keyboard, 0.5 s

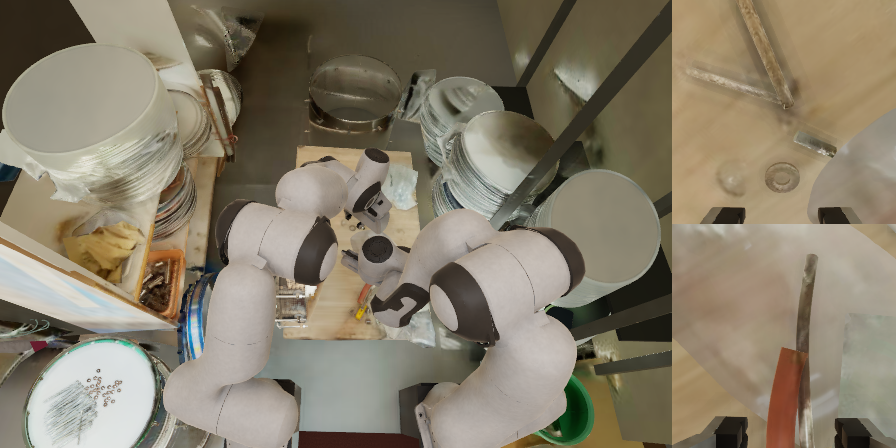R 114 1102 356, 5 100 7, 85 -1 -53, 42. L 63 1102 550, -17 96 -20, 75 0 -66, 34. Camera 1205, 0 90 44, 100 0 0

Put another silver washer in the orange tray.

R> d1 f25 w2 L> a5 f28 s6
